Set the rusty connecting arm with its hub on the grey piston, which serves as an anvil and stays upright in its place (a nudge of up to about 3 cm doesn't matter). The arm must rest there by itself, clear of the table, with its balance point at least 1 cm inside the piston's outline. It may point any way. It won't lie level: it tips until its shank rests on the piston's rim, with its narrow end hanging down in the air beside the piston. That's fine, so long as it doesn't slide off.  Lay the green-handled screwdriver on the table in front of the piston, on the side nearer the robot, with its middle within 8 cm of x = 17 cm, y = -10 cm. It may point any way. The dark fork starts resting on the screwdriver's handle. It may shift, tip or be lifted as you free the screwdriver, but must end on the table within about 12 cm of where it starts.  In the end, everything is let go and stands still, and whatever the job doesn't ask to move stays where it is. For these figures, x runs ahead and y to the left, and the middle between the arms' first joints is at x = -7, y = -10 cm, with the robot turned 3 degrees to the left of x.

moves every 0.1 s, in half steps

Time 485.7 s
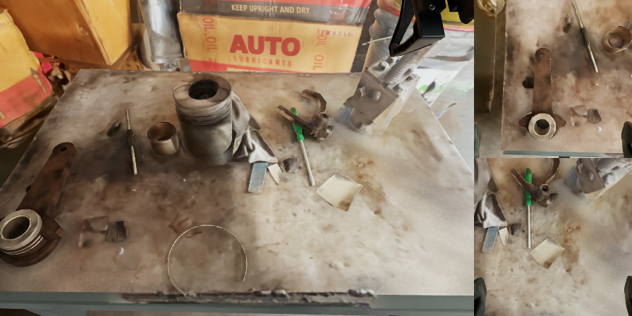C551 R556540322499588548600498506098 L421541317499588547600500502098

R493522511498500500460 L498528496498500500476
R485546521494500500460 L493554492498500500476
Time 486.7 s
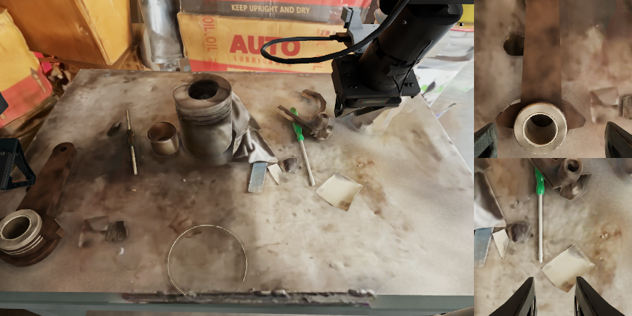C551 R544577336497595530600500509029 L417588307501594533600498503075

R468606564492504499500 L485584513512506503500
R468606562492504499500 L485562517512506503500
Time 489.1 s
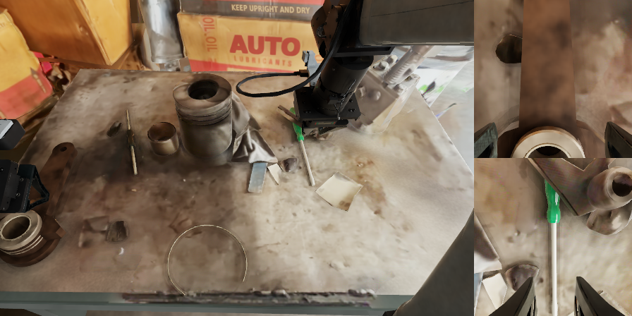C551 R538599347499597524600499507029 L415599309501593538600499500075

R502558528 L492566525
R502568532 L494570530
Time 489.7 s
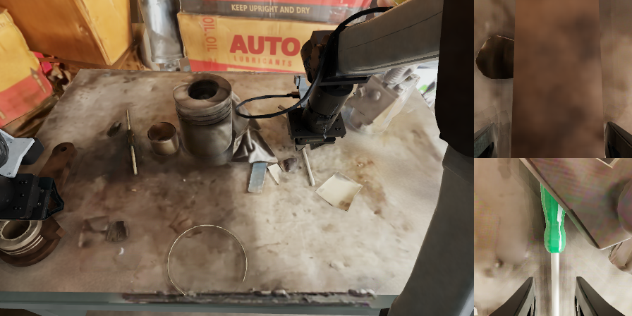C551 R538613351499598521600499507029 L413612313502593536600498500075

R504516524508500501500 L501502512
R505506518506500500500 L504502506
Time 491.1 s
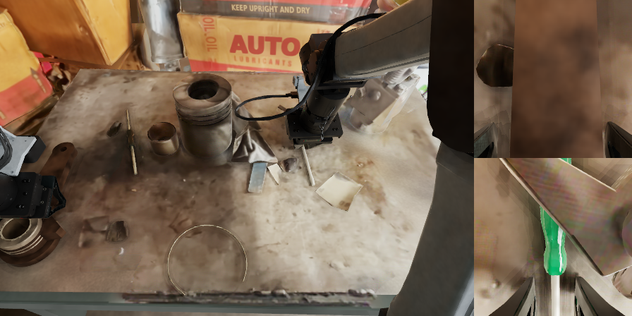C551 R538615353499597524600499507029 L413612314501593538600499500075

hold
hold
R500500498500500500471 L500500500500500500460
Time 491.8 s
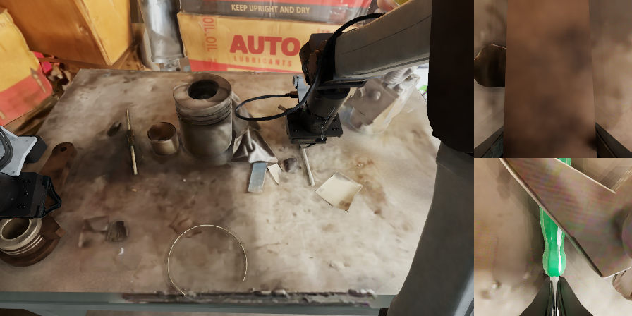C551 R538615353499597524600499508005 L414612314502592538600497500053

L496498500500500502460
R502490496490500501496 L496484500
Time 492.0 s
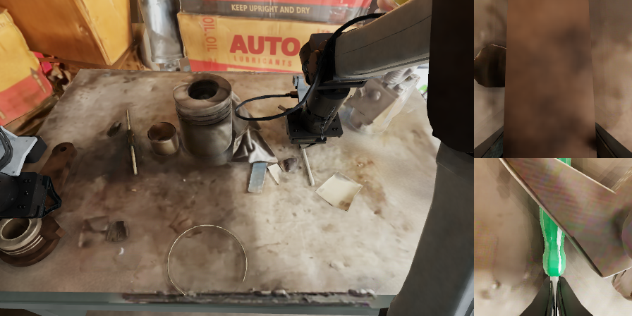C551 R538615353499597524600499508005 L414612314502592538600497500053

R502478494480500499496 L496470500
R499460492466500498496 L496448500
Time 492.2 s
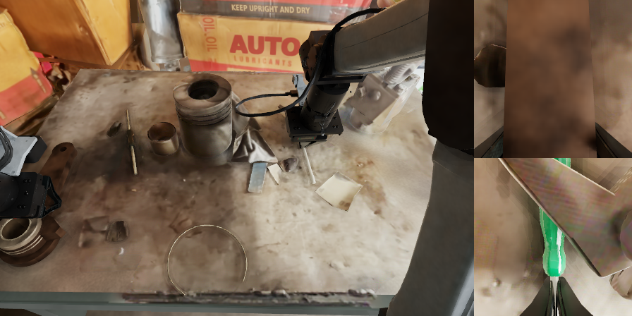C551 R538614353500598519600499508005 L414612314502593538600497500053

R501448486456502499496 L496426502
R501442478452502499496 L496404506
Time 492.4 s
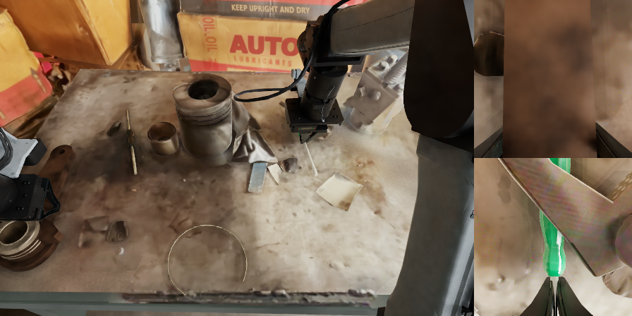C551 R538611355500600509600499508005 L415612311503595532600497500053

R500438466448502499496 L495384516508500503490
R501450424460500501496 L497358538518500505490
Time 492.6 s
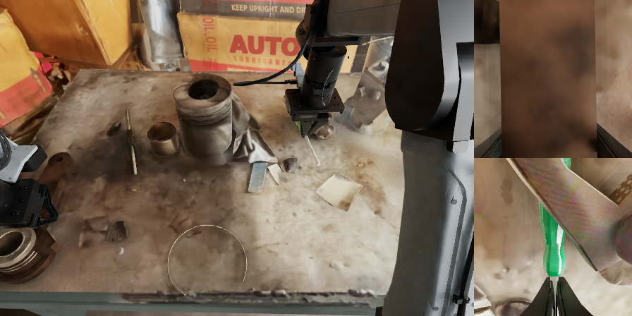C551 R538608355501600500600499508005 L416611306504597522600495501053

R503460388472500500496 L494334561531502508490
R505472357482500501496 L495318576539500509490
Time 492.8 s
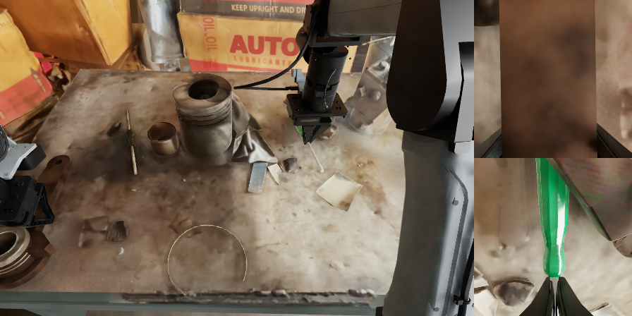C551 R539608347501600492600499508005 L417607304505598517600495501053

R505462359490502501496 L494306589547500509490
R502448384508502501496 L496312586549500509490
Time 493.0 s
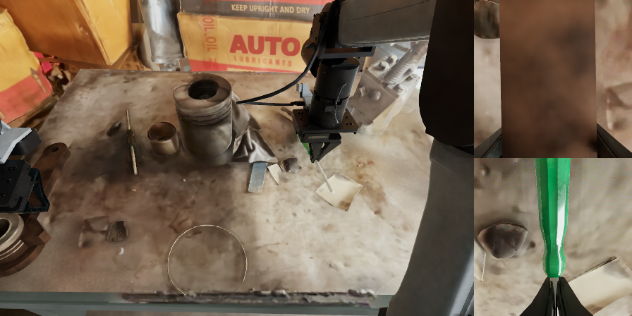C551 R540606334501599487600500508005 L417600307504598518600495500053

R500436410526502502496 L497324576547500509490
R500426436538502503496 L496352562543498507490
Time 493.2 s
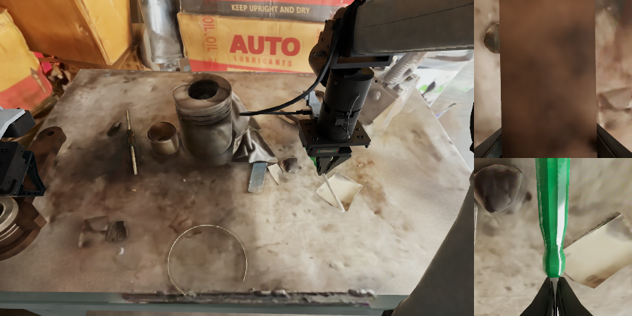C551 R540603325501600492600500508005 L417595310504598520600496500053

R499424456540502503496 L495374550541498507490
R497446482530502502496 L493388549541498507490
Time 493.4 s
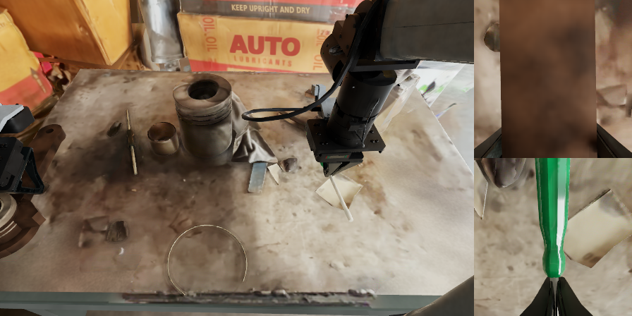C551 R541597321500600502600500508005 L418594309504598519600496500053

R496472496518502501496 L491390553543500507490
R494490502508502501496 L490388559545500507490
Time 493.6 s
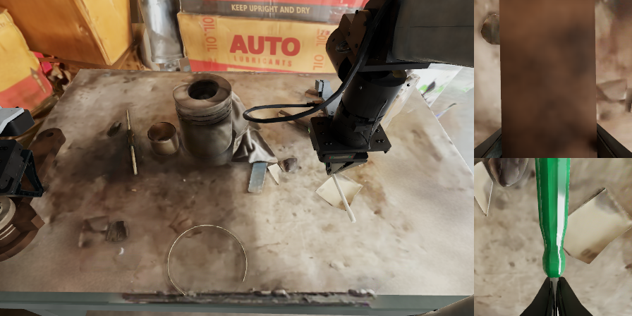C551 R541595321500600505600499508005 L418594308504598517600495501053

R494494500 L490388563547500509490
R494490500 L490390563547500509490
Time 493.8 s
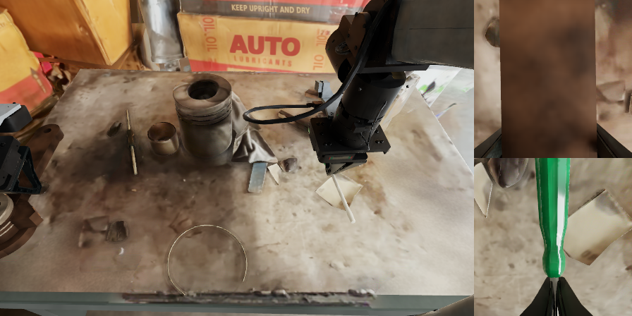C551 R541596321500600506600499508005 L418591309503598520600496501053

R494490500 L492402559543500507490
R494490500 L493422549534502506490
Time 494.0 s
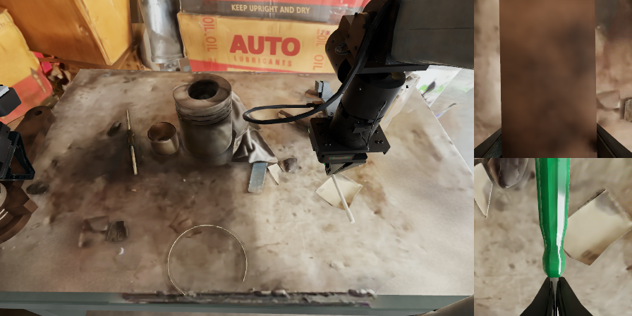C551 R541596321500600506600499507005 L417585312501596529600498501053

R494490500 L497448538524502502490
R496490500 L498472526514502501490
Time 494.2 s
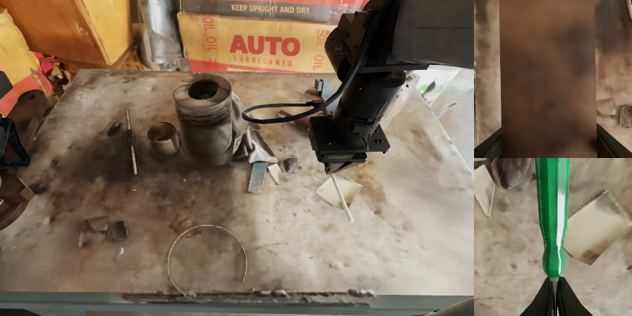C551 R540595321500600507600500507005 L417581314501594533600499501053

R498494500 L497488518508502501490
L497494514508500501490
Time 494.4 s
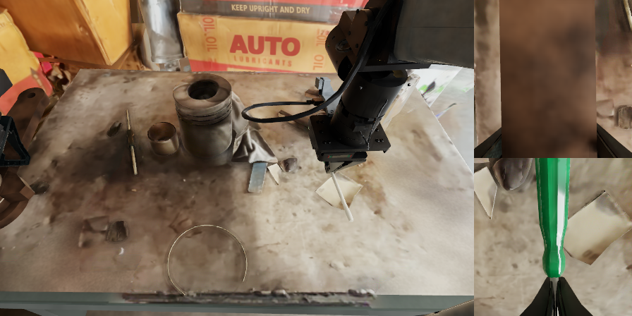C551 R540594321500600508600500507005 L417581314501594534600498500053

L495494514506500502490
L495494514506500502490
R482502495500484500496 L501490518506502502490
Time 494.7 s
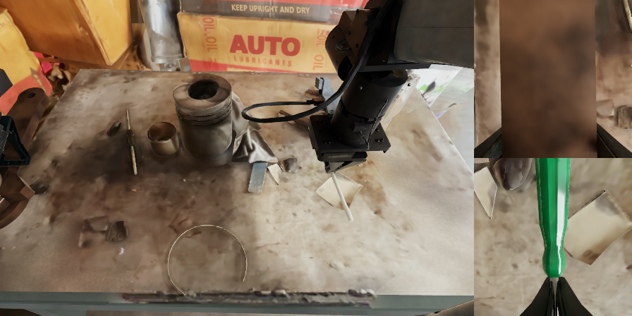C551 R540594321500600508600500507005 L417581314501594534600498500053

R465504492500468502496 L507486522506502502490
R439510488502442504496 L514484525506502502490
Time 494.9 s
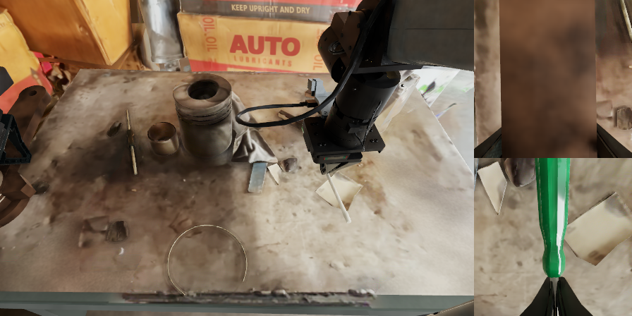C551 R537595320499600507599499515005 L418580315502594535600498499053

R423512487504426506496 L518484527
R415512488507414508496 L520486529502502502490
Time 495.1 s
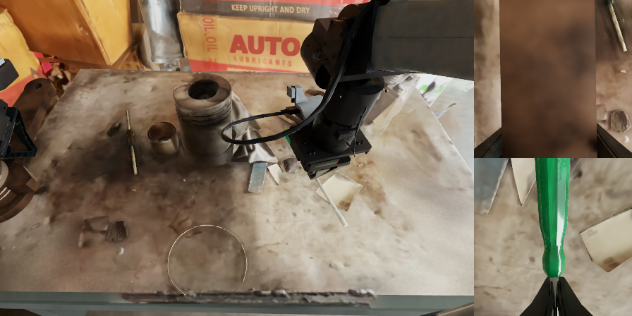C551 R531596319497600507595500533005 L420578317503593537600498497053

R413512490509410509496 L522486529
R419512491511408509496 L524488530498500502490
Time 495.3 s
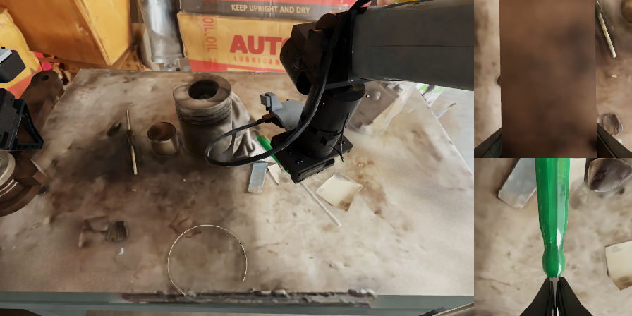C551 R524597317494600507585502553005 L423576319504592538600498495053

R423512493511406509496 L524490528496500502490
R427512493509404509496 L526490528494500502490
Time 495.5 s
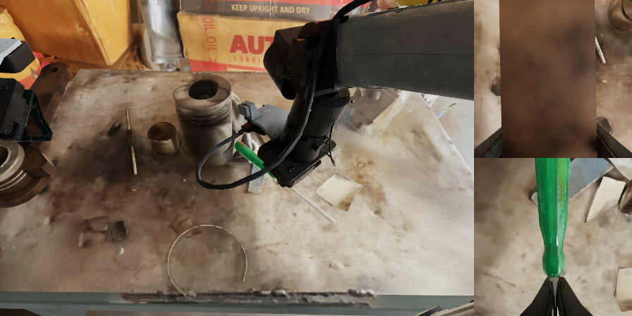C551 R519597316490599508571501570005 L427574321505592538600497493053

R429514495509404511496 L528490530494500504490
R427524493507404510496 L530488532494498504490
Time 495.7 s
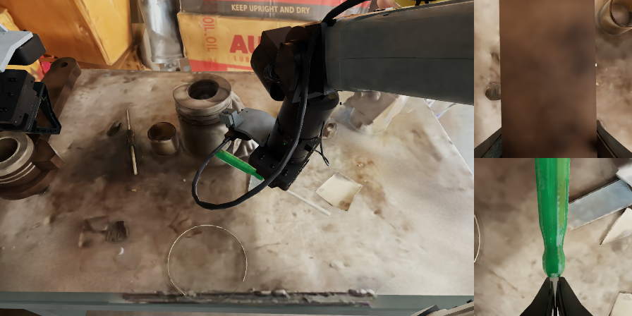C551 R513597316486599508553501584005 L430573323506593537600497491053

R423532491505402510496 L532486536496498506490
R425546489503412508496 L535484538496498506490
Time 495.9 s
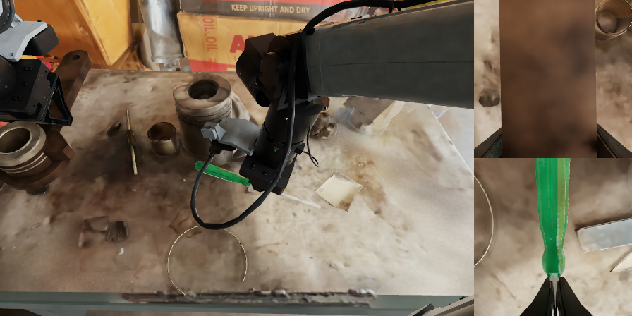C551 R508600314484599505533500594005 L434571326507593537599497489053

R429552493503420508496 L535484538496500506490
R442562498503446508496 L537486540496500506490
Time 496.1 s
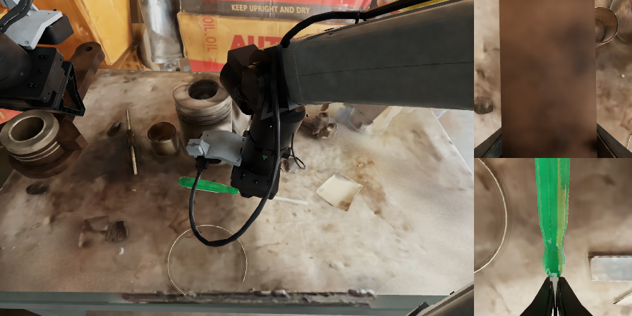C551 R503603314482598503515500599005 L439569329508593537599496487053

R452570497501468508496 L537488542496500506490
R470566498500484506496 L541490541497498508490
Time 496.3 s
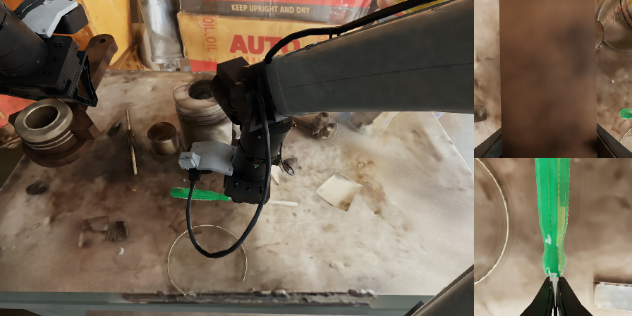C551 R500608313481598502508499600005 L443567332509593536599496484053

R482558499498490504496 L543490543497498508490
R486536503498494506496 L545492545497500508490
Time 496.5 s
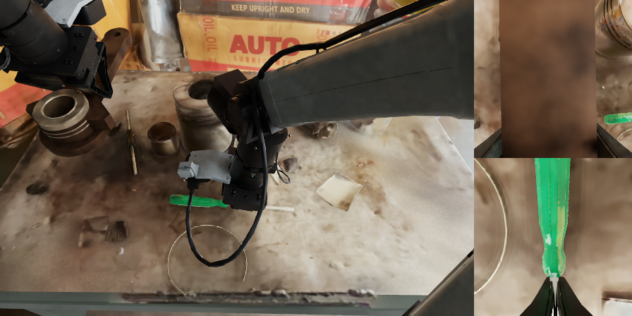C551 R500612313481598502507499600005 L448566336510593535598496482053

R488524503498494504496 L547494547497500508490
R492516499496494504496 L549498551499500508490
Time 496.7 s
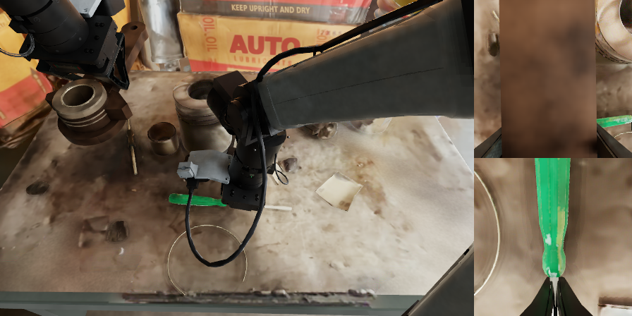C551 R499612314480598503507498600005 L454565340511593535598496480053

R494516496496494502496 L551500551499500510490
R495516492494494502524 L556504552499502510490
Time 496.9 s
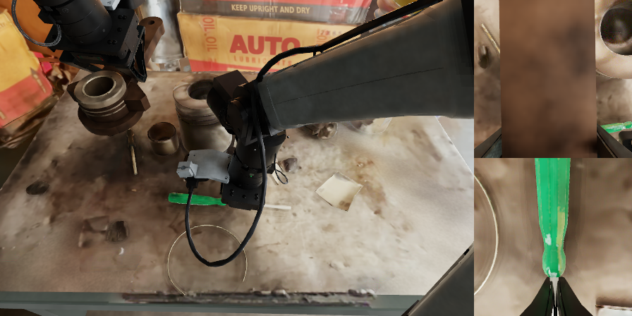C551 R499612314480598504506497600007 L460565344512593534597496477053

R497516492494496502524 L560504554499502510490
R497514492494496500518 L564506558501502510490
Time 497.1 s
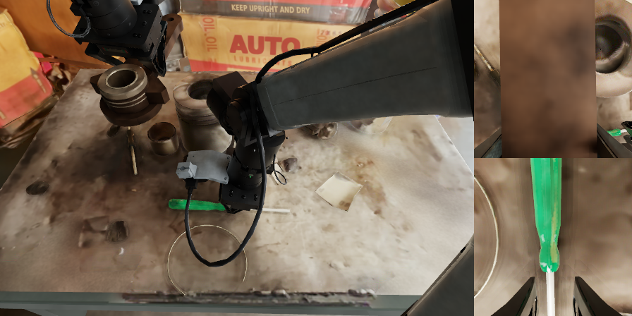C551 R498613314479598503505498600027 L467565349513593533597495474053

R501512492 L566506558501502510490
R508484493 L566508558501502510490
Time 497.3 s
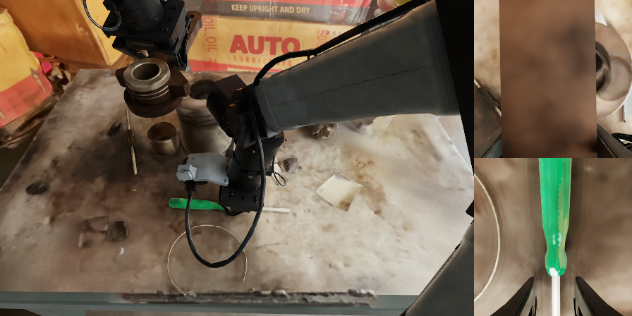C551 R498614313479598501504500600028 L475566354515593532596495471053

R512456497 L564508556501502510490
R528424498 L549516547501502510490
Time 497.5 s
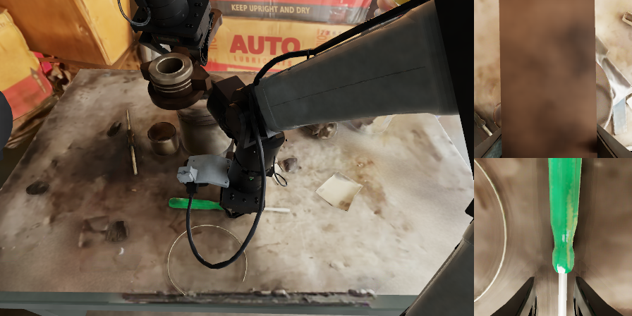C551 R499613312480598499503502600028 L483567360516593532595495468053

R542390503 L533520538499500512490
R568382503504502504500 L505524520497498512490
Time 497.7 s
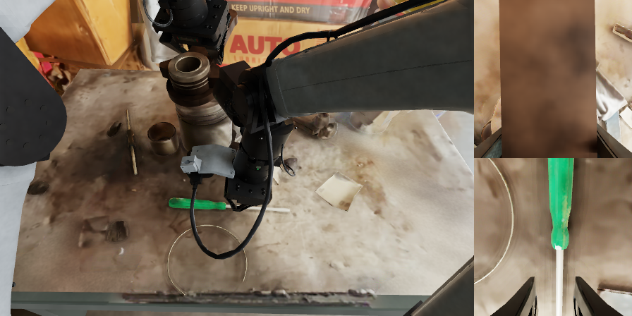C551 R502606313479598501504500600028 L489570364517593532594494466053

R592392496 L487524509495494514490
R605412485 L474512498495494512490
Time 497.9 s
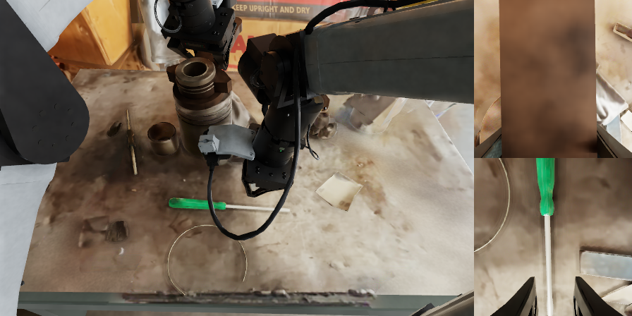C551 R509598315477597503506499600028 L490573364516594530594495466053

R607422479496496496500 L472496496499494512490
R591428480498494498500 L472484498503494510490
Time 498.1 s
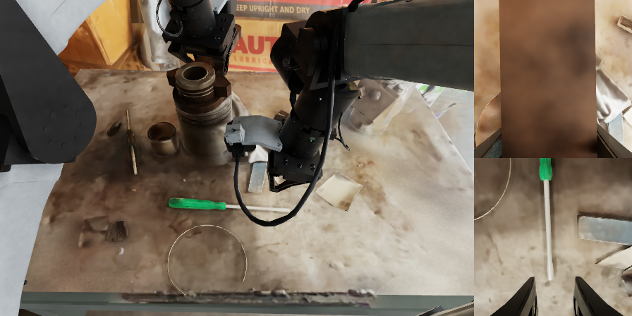C551 R518594314478598502507500600028 L490575364515595528594495466053

R575434481500492498500 L474478500507494510490
R545452481500492500500 L474478500507494510490
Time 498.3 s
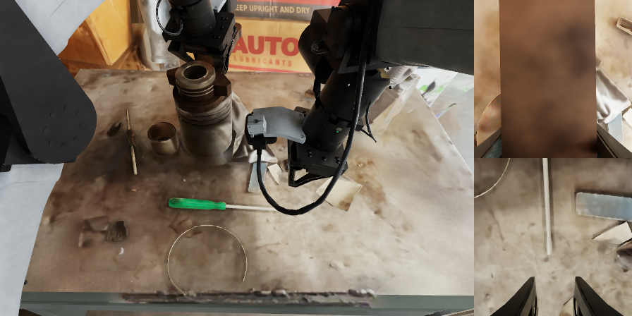C551 R524590314478598502507500600028 L490574364515595528594495466053

R521466485500492500500 L472482498505494510490
R507476487 L474482498505494508490
